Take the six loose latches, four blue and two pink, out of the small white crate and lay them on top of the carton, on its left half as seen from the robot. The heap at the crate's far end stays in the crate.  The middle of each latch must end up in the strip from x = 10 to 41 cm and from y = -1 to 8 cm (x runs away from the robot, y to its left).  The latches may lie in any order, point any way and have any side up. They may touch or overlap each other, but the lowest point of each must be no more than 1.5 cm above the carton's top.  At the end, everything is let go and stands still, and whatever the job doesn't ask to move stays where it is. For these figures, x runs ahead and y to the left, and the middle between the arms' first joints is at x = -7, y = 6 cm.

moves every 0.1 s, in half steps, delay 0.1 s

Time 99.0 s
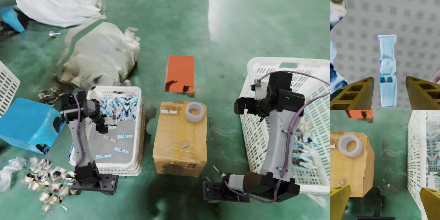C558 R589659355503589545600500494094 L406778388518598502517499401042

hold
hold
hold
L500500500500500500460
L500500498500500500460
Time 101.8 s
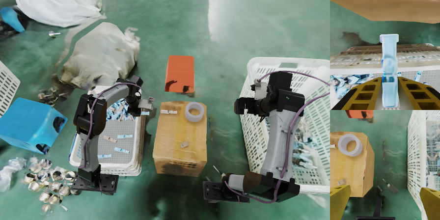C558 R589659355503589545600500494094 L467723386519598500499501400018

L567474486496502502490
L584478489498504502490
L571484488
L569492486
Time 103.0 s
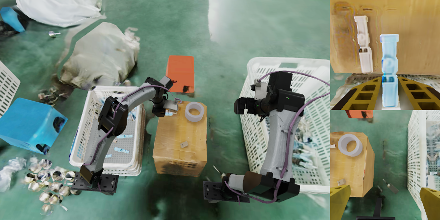C558 R589659355503589545600500494094 L500723384518598499494500400018

L534530494
L526514502
L522510507
L523508509506500496490
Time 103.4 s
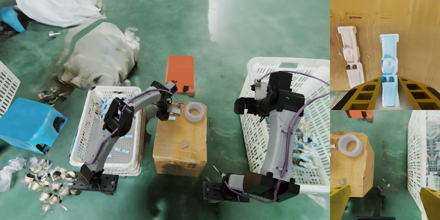C558 R589659355503589545600500494094 L503729382516599496495497400018

L522510507506500496490
L520512503
L518514501
L516516497
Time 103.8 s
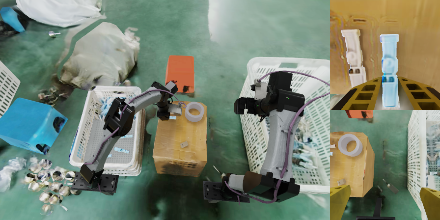C558 R589659355503589545600500494094 L504730383517599498495498400018

L514518497
L512520493
L510522493
L508518494
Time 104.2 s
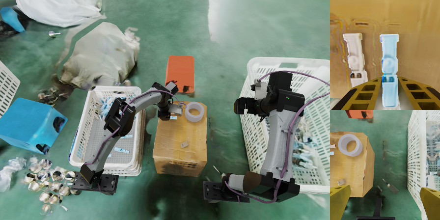C558 R589659355503589545600500494094 L505731384518598499496499400018

L508512494
L508510494
L508508492
L508508492
L506508492
L508508492
L508508492
L508508492
L508506492
L506506492
L506506494
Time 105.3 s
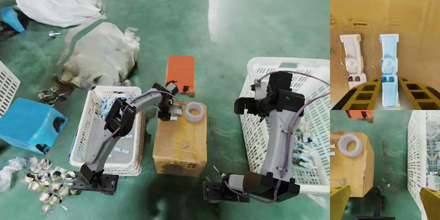C558 R589659355503589545600500494094 L505732383518598499495499400018

L504506496
L504504496
L504504496
L504506496
L504506496
L504504496
L504504496
L502504496
L504504496
L504504496
L504506496500502500519
L502506496500502500519
L504506496500502500516
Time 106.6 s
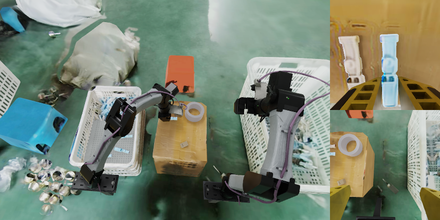C558 R589659355503589545600500494094 L506732383518598499495500400028

L502504496
L504504496
L504504496
L502482500
L500462504
L483426511
L463398514
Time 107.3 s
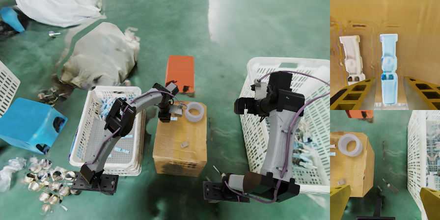C558 R589659355503589545600500494094 L506730384518598499495500400036

L434418504500502498500
L412434497500500496500
L403448490502500492500
L442458493503502488500
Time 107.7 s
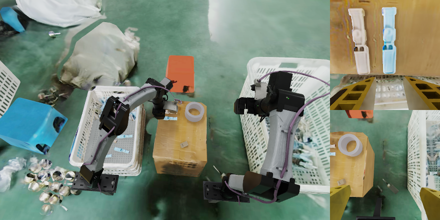C558 R589659355503589545600500494094 L495724384515599496497497400036

L454474497507504484500
L456486497507504482500
L439494490507502480500
L458482500509502481500
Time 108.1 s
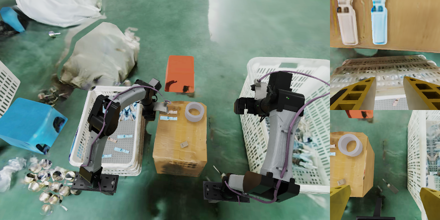C558 R589659355503589545600500494094 L481726380517598494499494400036

L458484506513502479500
L460488504513502477500
L446500495511502475500
L460492500509502479500
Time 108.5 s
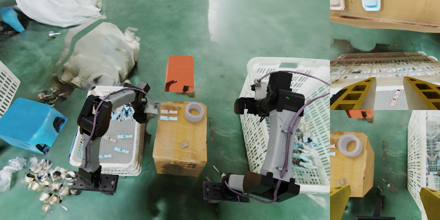C558 R589659355503589545600500494094 L472729379521598495501495400036

L462496506511502477506
L464500506513502477506
L452510497511502475500
L464500502511502479500
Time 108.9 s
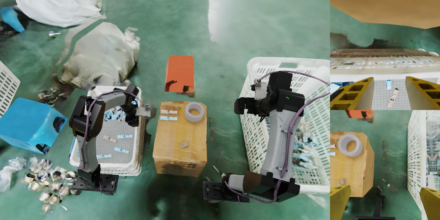C558 R589659355503589545600500494094 L462733377527596496504494400041

L466506508513504479500
L468512508515504479500
L458524500513504479500
L468512504511504483500
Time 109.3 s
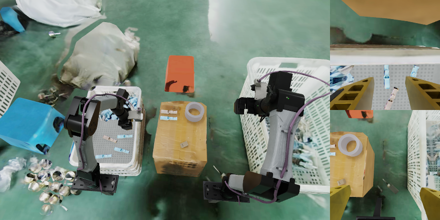C558 R589659355503589545600500494094 L452739375532595497506494400041

L473520512513504483505
L479534511513504481505
L470554500509504481500
L476546497505504486500
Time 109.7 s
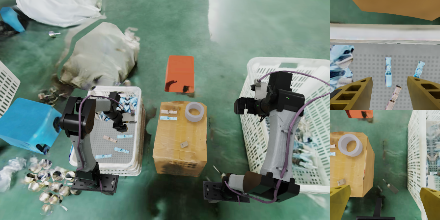C558 R589659355503589545600500494094 L445745375537593500507498400046

L480548503505504488500
L484548509509506487500
L484556505507506488500
L482554499505504490500
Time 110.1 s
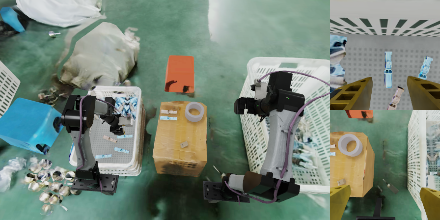C558 R589659355503589545600500494094 L440755374539592501508497400046

L490544501506504492500
L496532504508506492500
L500526504506504492500
L502522502504504492500
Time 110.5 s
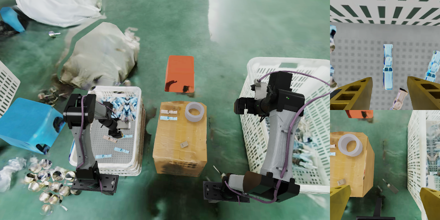C558 R589659355503589545600500494094 L436763374539592501507498400046

L504518500504504492500
L506510502504504492500
L506508502504502492500
L506510502502502492500
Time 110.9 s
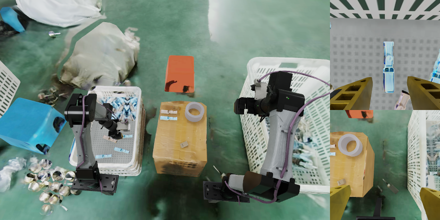C558 R589659355503589545600500494094 L435766374539592502507499400046

L506508500502502492500
L508508498502502492500
L508504502502502492500
L508502502502502492500
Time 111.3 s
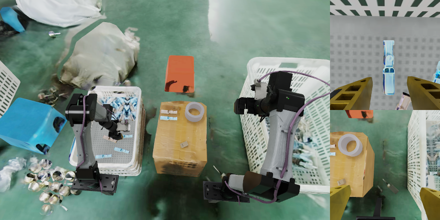C558 R589659355503589545600500494094 L435768374540592502507499400046

L508500500500502492500
L508498502502502492500
L508496502502502492500
L508494502502502492500
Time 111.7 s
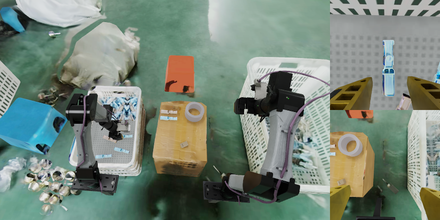C558 R589659355503589545600500494094 L435769374540592502507499400046

L508494502502502492500
L508496502502502492500
L508496502502502492500
L506496502502502492500
L508496500500502492500
L508496500500502492500
L508494500500502492500
L508494500500502492500
L508494500500502492500
L506508500500502492500
L504520500500502492500
L504526500502502492500
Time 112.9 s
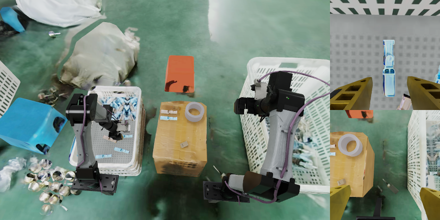C558 R589659355503589545600500494094 L435770374540592501507499400046

L504522506504502494500
L507514512506502494500
L507512512506502494500
L505510512504502494500
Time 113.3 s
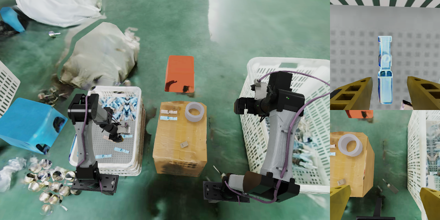C558 R589659355503589545600500494094 L435775372540592501507498400046

L505510510504502494500
L505512510504502494500
L507508510504502494500
L507504510504502494500
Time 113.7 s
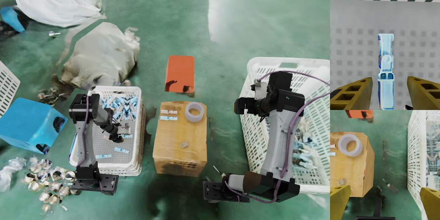C558 R589659355503589545600500494094 L435777373540592501507498400046

L507498510504502494500
L506498508504502494500
L506496506504502494500
L506496506502502494500
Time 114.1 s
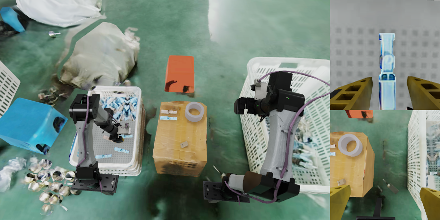C558 R589659355503589545600500494094 L435778373540592501507499400046

L506496504502502494500
L506498504502502494500
L506498502502502494500
L506496504502502494500
L506496502502502494500
L506496502502502494500
L506496502502502494500
L506496502502502494500
L506496502502502494460
L506498502500502494460
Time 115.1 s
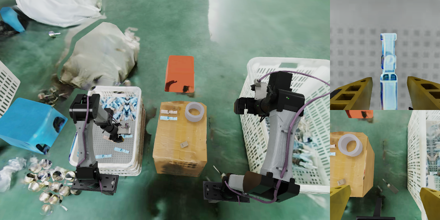C558 R589659355503589545600500494094 L435778374540591502506499400036

L504498502500502494474
L504498502500500496482
L504498500500500498482
L504498500500500498482
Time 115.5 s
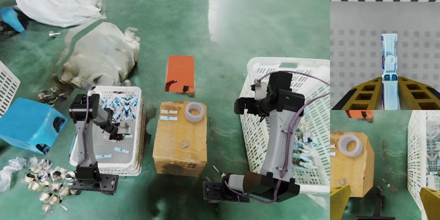C558 R589659355503589545600500494094 L435778374542591502506500400018

L504476500
L504454500
L504412500
L506370502
L508342504
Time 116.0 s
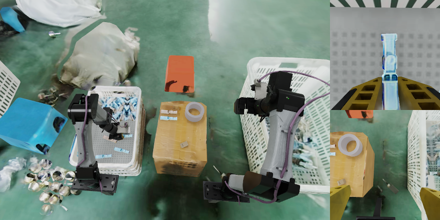C558 R589659355503589545600500494094 L435772374542591502506500400018

L512336495498502498490
L519344479490504499490
L522348473486504499490
L547354477488506499490
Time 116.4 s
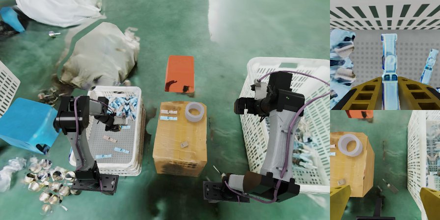C558 R589659355503589545600500494094 L435748377542591506505504400018

L569360476490508499490
L587394475490506499490
L589426473490502499490
L587450477490498499490
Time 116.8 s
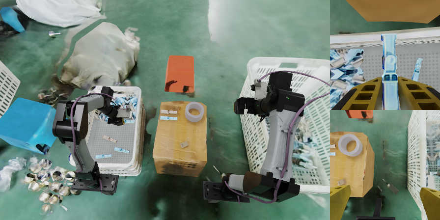C558 R589659355503589545600500494094 L446730376542591502499503400018

L563460486492496500490
L566458498
L572458504502496500490
L584460503
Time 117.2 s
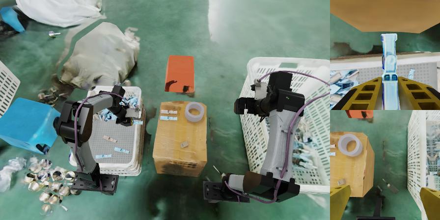C558 R589659355503589545600500494094 L457727373543590497497498400018

L568466502
L568470506502496500490
L570474506
L581476507502496502490
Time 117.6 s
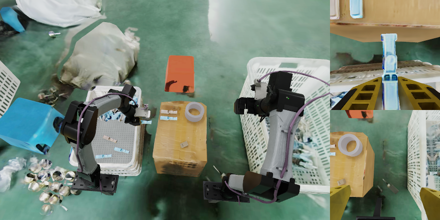C558 R589659355503589545600500494094 L470723372544590497495499400018

L566482504
L568486504
L571488508502496504490
L583488511502496504490
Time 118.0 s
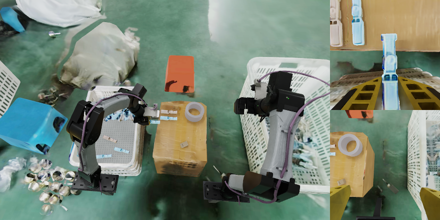C558 R589659355503589545600500494094 L481721371544590495493498400018

L567488508502496504490
L568496504502494504490
L568504504502494504490
L572510506504494504490
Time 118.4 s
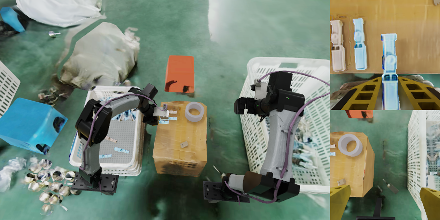C558 R589659355503589545600500494094 L493721371544590494492497400018

L563520508504494504490
L549522509506494502490
L537522516508492502490
L525510519510494499490
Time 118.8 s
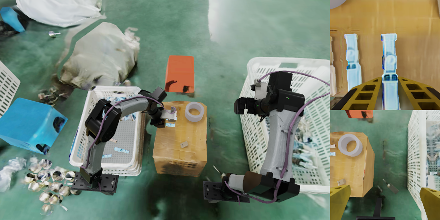C558 R589659355503589545600500494094 L502726369542590492492495400018

L521508519510494499490
L519506519510496499490
L519512515508496500490
L515510511508498500490
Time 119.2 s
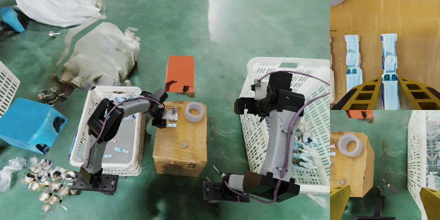C558 R589659355503589545600500494094 L503729371542590493494496400018

L515510511508498500490
L513510509508498500490
L510512507506498502490
L508514506506498502490
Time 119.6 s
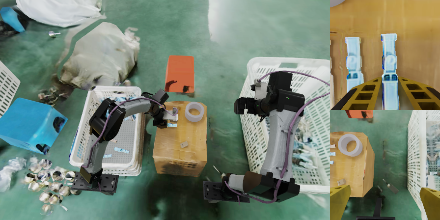C558 R589659355503589545600500494094 L504731371543590494494497400018

L506514504504498502490
L504510504506496502490
L504508502504496502490
L504506502504498504490
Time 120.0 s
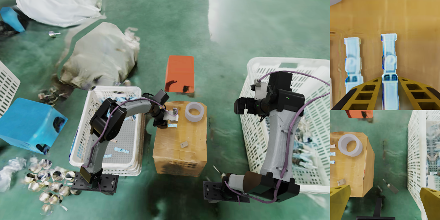C558 R589659355503589545600500494094 L505732372543590495494497400018

L504504502
L504504502
L504504502
L504504502
L504504502
L504504502
L504502502
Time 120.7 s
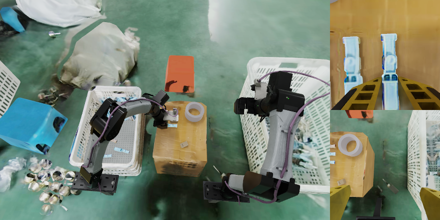C558 R589659355503589545600500494094 L505733372543590495494498400018

L504502502
L504502502
L504502502
L504502502502498500519
L504502502502498500519
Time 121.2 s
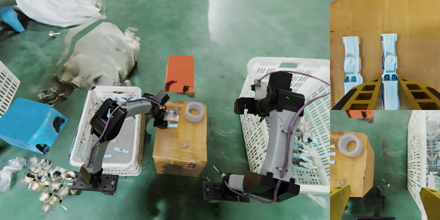C558 R589659355503589545600500494094 L505733372542591496494498400019

L504502502502500500516
hold
hold
hold
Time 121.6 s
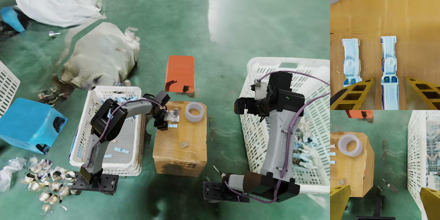C558 R589659355503589545600500494094 L505733372542591496494498400036

L496480506
L495458510
L473422516
L453388521
L427398514
L410414509504502500500
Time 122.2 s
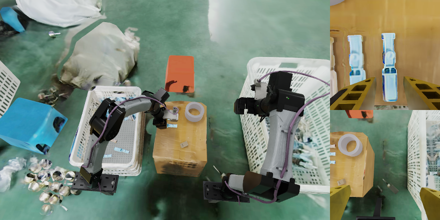C558 R589659355503589545600500494094 L502727373540591495495497400036

L404442498504506502500
L425470484500508502500
L425490478498510506500
L423492481500512506500
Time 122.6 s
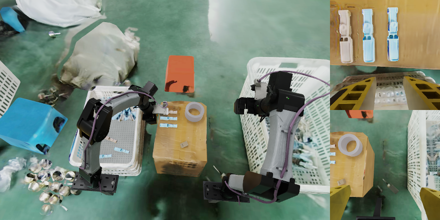C558 R589659355503589545600500494094 L488722374538592496495498400036

L411490485502512506500
L425484490504510504500
L425488492506512506500
L425496488506514508500
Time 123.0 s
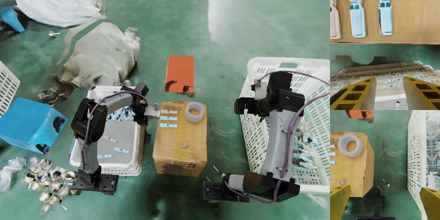C558 R589659355503589545600500494094 L478724373535593494492497400036

L413504487507514510500
L427500490506510508500
L428502494506512508505
L428508496509514510505
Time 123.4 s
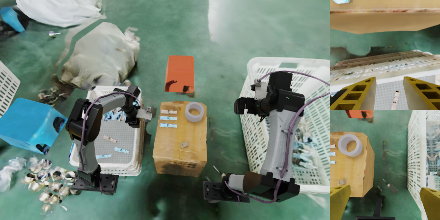C558 R589659355503589545600500494094 L466727372530595493488496401037

L418516495509514512500
L432508498509512510500
L434510500508512508500
L434514504510514507500
